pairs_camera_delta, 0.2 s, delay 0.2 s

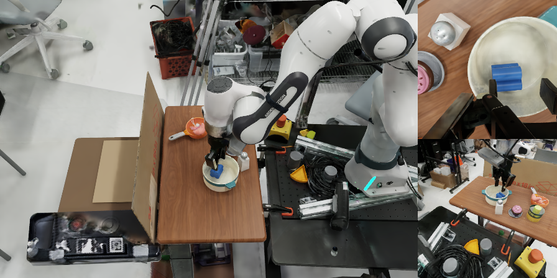R 33 78 1373, 1 66 75, -47 66 -58, 52. Camera 1188, 0 -64 -77

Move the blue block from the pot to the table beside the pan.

position x=+2 y=-3 z=+4 rotation rx=+1.5 ry=-2.7 rz=-2.7 grip=+1
